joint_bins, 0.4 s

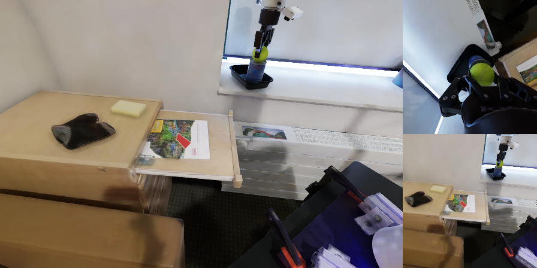R joints -20 49 -7 -68 6 116 -50, 687 -319 184, -2 0 -100, -35 94 1, 61. Camera 137 358 407, 63 -45 -64, -54 -84 6

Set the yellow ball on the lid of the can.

129 127 127 126 129 129 128 255
